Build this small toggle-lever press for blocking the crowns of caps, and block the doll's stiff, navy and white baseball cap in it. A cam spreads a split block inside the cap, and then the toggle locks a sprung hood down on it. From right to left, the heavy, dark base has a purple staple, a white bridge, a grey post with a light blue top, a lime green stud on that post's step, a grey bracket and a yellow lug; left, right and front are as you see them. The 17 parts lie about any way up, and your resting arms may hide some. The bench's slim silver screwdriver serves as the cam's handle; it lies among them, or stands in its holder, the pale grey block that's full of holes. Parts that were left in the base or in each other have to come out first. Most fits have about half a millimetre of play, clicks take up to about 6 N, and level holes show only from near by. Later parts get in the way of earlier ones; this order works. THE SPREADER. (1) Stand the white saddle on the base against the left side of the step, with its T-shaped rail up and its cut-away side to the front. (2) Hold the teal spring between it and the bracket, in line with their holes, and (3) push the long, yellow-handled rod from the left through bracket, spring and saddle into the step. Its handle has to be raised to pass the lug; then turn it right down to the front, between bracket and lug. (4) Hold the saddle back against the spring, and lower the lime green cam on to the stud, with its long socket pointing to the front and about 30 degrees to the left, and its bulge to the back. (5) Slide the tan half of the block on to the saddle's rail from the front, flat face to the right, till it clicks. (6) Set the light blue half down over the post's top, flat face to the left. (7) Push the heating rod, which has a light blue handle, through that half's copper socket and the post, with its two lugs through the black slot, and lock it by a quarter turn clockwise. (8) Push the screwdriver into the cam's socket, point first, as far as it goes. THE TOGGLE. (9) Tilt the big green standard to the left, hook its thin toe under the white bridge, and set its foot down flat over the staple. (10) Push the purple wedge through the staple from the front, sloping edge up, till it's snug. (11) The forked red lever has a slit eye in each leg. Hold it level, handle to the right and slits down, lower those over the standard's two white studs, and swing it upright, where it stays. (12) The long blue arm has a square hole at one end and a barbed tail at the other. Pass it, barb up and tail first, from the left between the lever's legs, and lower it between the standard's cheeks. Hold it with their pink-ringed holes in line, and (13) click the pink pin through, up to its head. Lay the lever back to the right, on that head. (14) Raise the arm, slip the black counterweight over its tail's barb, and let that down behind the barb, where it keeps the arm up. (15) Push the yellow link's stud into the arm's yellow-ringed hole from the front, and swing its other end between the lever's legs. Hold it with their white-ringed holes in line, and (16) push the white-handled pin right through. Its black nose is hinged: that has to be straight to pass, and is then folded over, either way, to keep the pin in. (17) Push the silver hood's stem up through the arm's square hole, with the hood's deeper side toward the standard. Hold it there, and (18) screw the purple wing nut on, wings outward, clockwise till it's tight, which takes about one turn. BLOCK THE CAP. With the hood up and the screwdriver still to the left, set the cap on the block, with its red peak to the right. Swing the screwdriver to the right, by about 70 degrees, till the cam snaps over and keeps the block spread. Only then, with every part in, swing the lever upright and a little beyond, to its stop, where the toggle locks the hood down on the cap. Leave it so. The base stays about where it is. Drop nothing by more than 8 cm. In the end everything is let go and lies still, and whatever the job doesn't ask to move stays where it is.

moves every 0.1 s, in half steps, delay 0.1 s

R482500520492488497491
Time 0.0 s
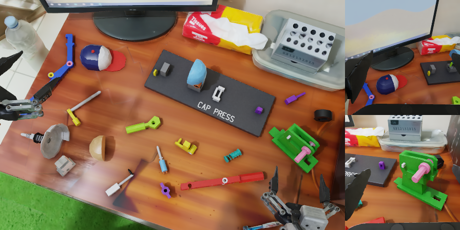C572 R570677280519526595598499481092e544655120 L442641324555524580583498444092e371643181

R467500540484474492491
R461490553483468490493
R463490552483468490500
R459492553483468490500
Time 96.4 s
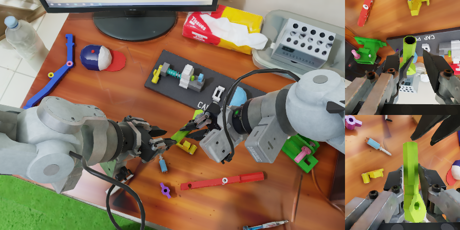C572 R507670296437577507442447562017e594556231 L499663292554581522439520576028e395541273

L491486493
hold
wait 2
R497510525502502506490 L471500508
R495520552506504508490 L442500517
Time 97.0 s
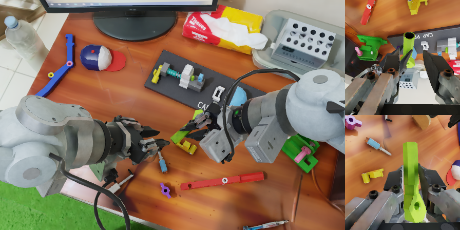C572 R506670297436576508443446561017e594558232 L496661292555581522439521577028e387541266

R497526562506506508490 L431500522
R495524562506504508490e507562523 L431500522
R496524564506504510490e508568520 L430500524
R496522564505504511490 L431498526
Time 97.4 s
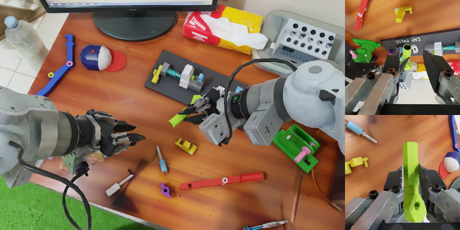C572 R506676309432572513448440561017e593568237 L482661295555581521439521577028e375544256

R499524565506504508490 L429498527
R495524567506504508490e492560523 L429498527
R498524564506506508490e495566519 L429500527e466508445
R496522564506506510490 L427500528e477500449
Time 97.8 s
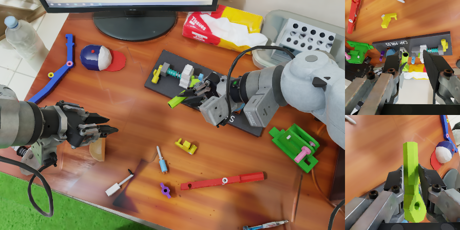C572 R505680320428568517453435560017e592578241 L470661299555581521439521577028e367546246

R494522565506504510490 L427500528
R496522560506504510490 L431500526
R500514541503504507490e494550507 L454498521
R502506516e505534496 L462498518
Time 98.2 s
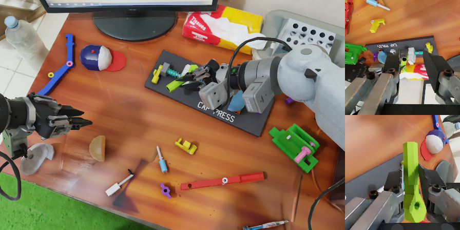C572 R504684332425562521459430558017e589588245 L458661303555581521439521576028e364544238

R498496505 L463498515
L461500516
L470500512
L477500512
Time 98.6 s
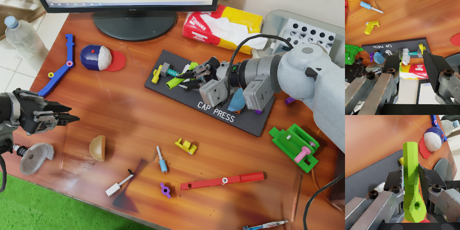C572 R504684333424561522460429559017e590592245 L451661305555581521439521576028e365542235

Re508514493 L480498510
Re508516493 L480498510
L482498509
L482498509
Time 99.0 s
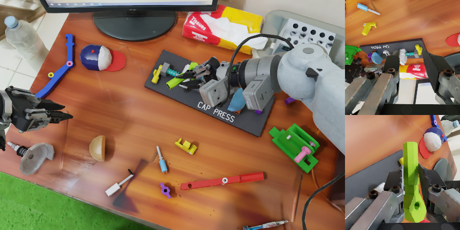C572 R504684333424561522460429559017e591593244 L448661306555581521439521576028e365542234

L482498509
L488500507
Re505512496 L493500505
Re505510496 L497498503
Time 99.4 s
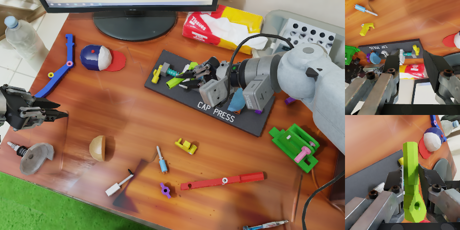C572 R504684333424561522460429558017e591593244 L446661307555581521439521576028e365541234

L497498503
L497498503
hold
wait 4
L523512514504514498522
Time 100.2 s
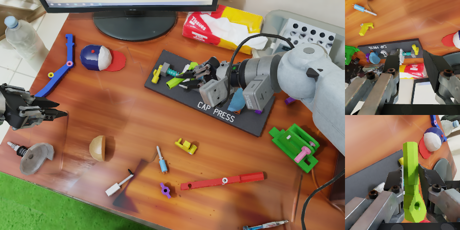C572 R504684333424561522460429559017e591594244 L446661307554581522438521576028e365543235

L549524530505526496522
L537518522502516495517
L535516527503518497505
L548524532505528496500
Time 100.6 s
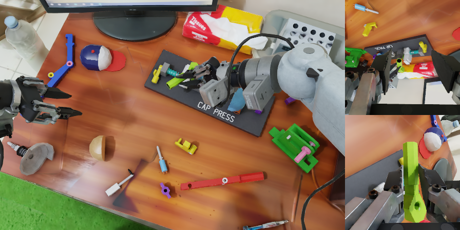C572 R504684333424561522460429559017e591594244 L453665311559579515452519586049e363551243

L536518529505518496500
L534518531505516496500
L549522534505524496500
L542524535503520497500
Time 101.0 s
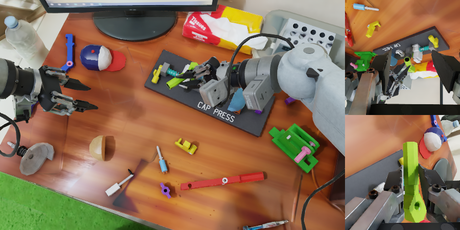C572 R504684333424561522460429559017e591594244 L461668316563577509465518592049e364558253

L543524536506520498500
L549528536506522498500
L545526536504520498500
L546526537506520498500
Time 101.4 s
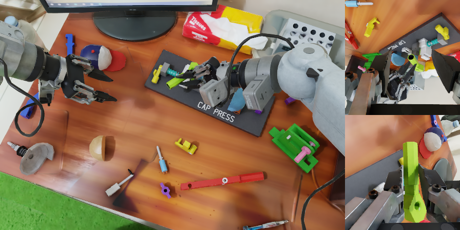C572 R504684333424561522460429559017e591594244 L472673324565576500482515597049e377559270

L552528542505522496500
L548528539506522498500
L546528544506520498500
L550530542505524496500
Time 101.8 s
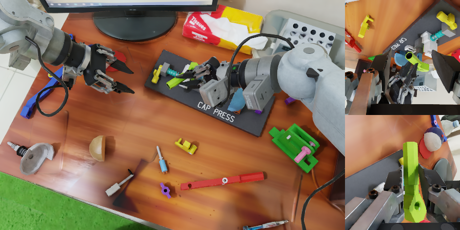C572 R504684333424561522460429559017e591594244 L482678331567574492499511599049e390562282

L547526541506520498500
L546526544507520497500
L552526542507524495500
L541526537506520498500
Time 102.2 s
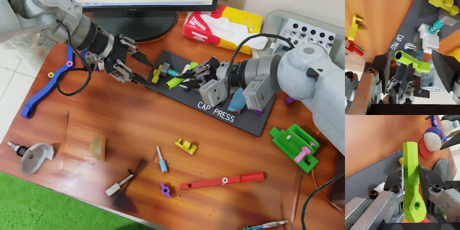C572 R504684333424561522460429559017e591594244 L493684337567572483517508598049e404569291

L537522539506520498500
L537520537506520498500
L535520533506518498500
L521510524504510498500
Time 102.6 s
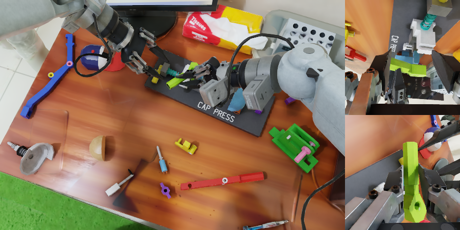C572 R504684333424561522460429559017e591594244 L501688343565572475531504595049e416578297

L517508519503508497500
L518508517503508497500
L519512516504508498500
L516508513502508499500
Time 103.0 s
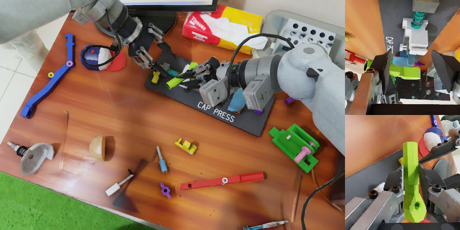C572 R504684333424561522460429559017e591594244 L503689345564572473537502593049e422583299

L513506512501506497500
L513506512501504497500
L511506511502504499500
L515506509502506499500
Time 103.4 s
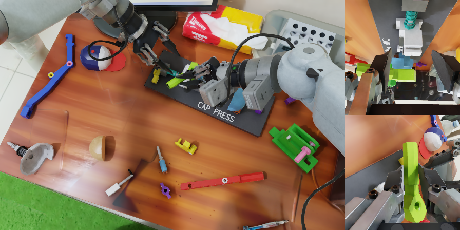C572 R504684333424561522460429559017e591594244 L506691347563572471542501591049e427588299

L509504507
L504502505
hold
hold
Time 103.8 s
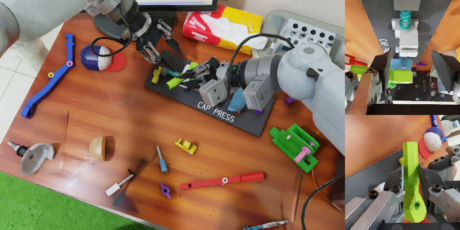C572 R504684333424561522460429559017e591594244 L507691348563572470543500590049e430590300

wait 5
L508512494
L518520491
L521522487
L517518489
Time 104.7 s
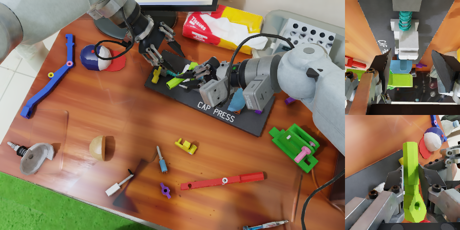C572 R504684333424561522460429559017e591594244 L510694347563571470543500590049e431591300

L512516493
L512514493
L511512495
L511512495
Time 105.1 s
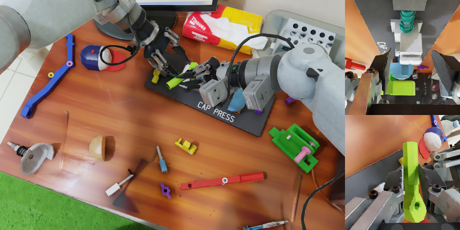C572 R504684333424561522460429559017e591594244 L512696346563571470543500590049e432593300

L511512495
L509512496
L506508498e496508500
L502504499e493506499
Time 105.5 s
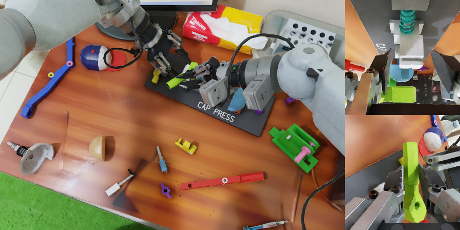C572 R504684333424561522460429559017e591594244 L513698345563572470543500590049e433594300

hold
hold
hold
L498502501500498500460
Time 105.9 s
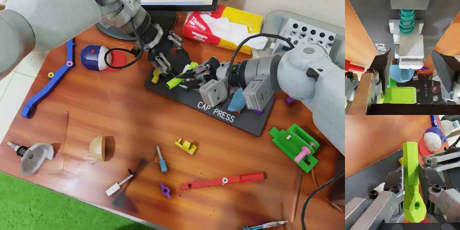C572 R504684333424561522460429559017e591594244 L514698345563571470543500590049e432594300

L500500500500498500460
L500500500500500500460
L501498502500500500473
L503498501500500500473
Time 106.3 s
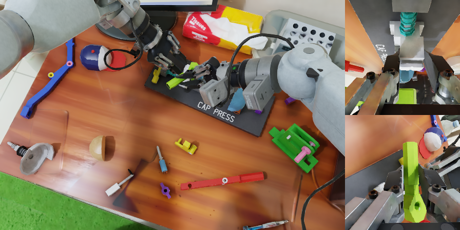C572 R504684333424561522460429559017e591594244 L513698345563571470543500591027e432594300

L503498501500500500473
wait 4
L494500502
L489500505
L490500506
L486500508
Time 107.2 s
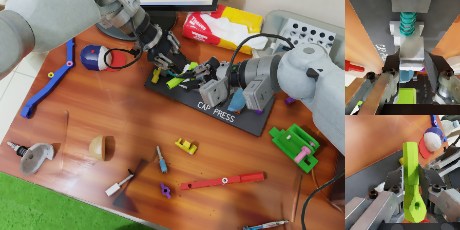C572 R504684333424561522460429559017e591594244 L513698345563571470543500590027e432595300

L482500509
L484502509
L488500507
L491500504
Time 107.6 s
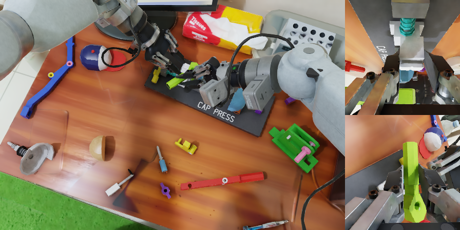C572 R504684333424561522460429559017e591594244 L512698346563571470543500590028e432595300

L491500504
L493500503
L493500503
L494500502
L496500502
hold
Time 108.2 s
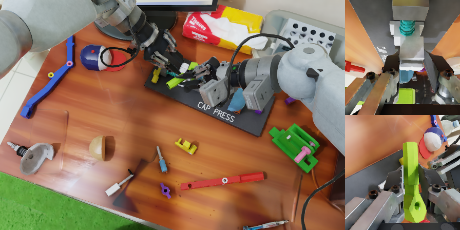C572 R504684333424561522460429559017e591594244 L511698346563571470543500590028e431595300

hold
R503512507
R505520513
R503516512
R500516506
R500518500e501524497
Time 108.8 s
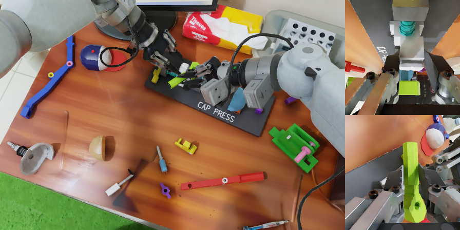C572 R505687335424561522460429559017e590597245 L511698346563571470543500590028e431595300

R498520496e502528495
R498510501
R502508504
R501512502
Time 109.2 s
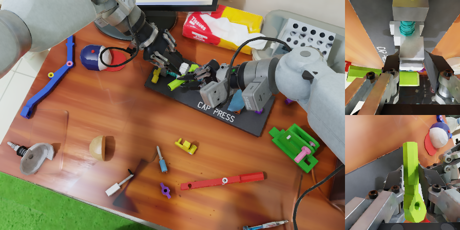C572 R505690334424561522460429559017e590600244 L511698346563571470543500590028e431595300

R497514499
R497514499
R497508499e500516496
R497504499e502514495
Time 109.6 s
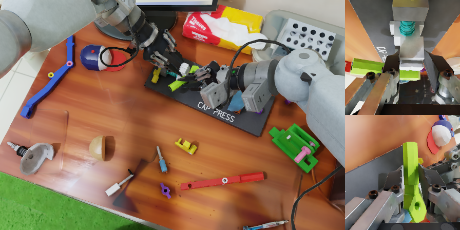C572 R506693334424562522460430559017e589602244 L511698346563571470543500590028e431595300

hold
hold
hold
hold
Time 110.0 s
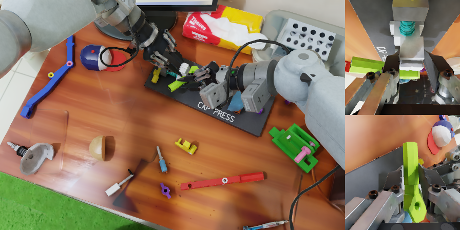C572 R505693335424561522460429559017e590603244 L511698346563571470543500590028e431595300

R500504500
R502504499
R500506500
R500506500
R500508500
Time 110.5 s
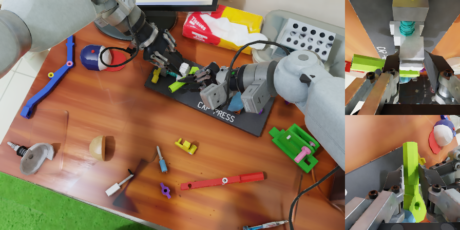C572 R506694334424561522460430559017e589604244 L511698346563571470543500590028e431595300

R497508499
R498512501
R500514500e500520496
R500514500e500522496
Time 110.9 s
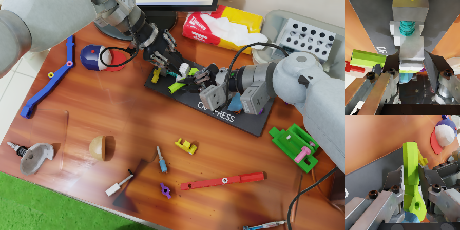C572 R505696334424561522460430558017e589606244 L511698346563571470543500590028e431595300

R501512502
R501514502
R501514502
R501508502
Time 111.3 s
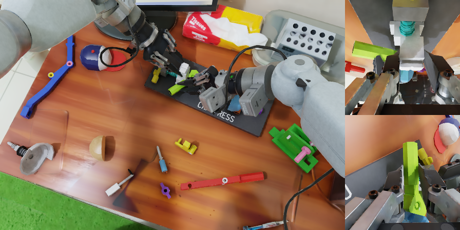C572 R505698334424561522460429559017e589608244 L511698346563571470543500590028e431595300

hold
hold
hold
R500500500500500500520
R500500500500500500520
